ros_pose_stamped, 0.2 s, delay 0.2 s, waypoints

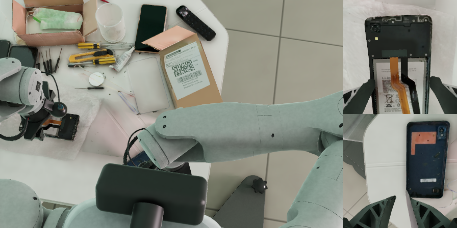R 208 0 105, 0 0 -100, 72 69 0, 19. L 288 334 46, 0 0 -100, -100 1 0, 72. Camera 3 -36 1105, 32 5 -95, 16 -99 0
right_pose: {position: {x: 0.2082, y: 0.0004, z: 0.1053}, orientation: {x: -0.392, y: -0.920, z: 0.001, w: 0.002}}
right_gripper: {position: 0.0190}
left_pose: {position: {x: 0.2884, y: 0.3336, z: 0.0457}, orientation: {x: 0.704, y: -0.710, z: -0.001, w: 0.001}}
left_gripper: {position: 0.0720}

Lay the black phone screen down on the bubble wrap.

right_pose: {position: {x: 0.2082, y: 0.0004, z: 0.1054}, orientation: {x: -0.395, y: -0.919, z: -0.006, w: 0.003}}
right_gripper: {position: 0.0201}
left_pose: {position: {x: 0.2874, y: 0.3343, z: 0.0297}, orientation: {x: 0.700, y: -0.714, z: 0.001, w: -0.001}}
left_gripper: {position: 0.0581}
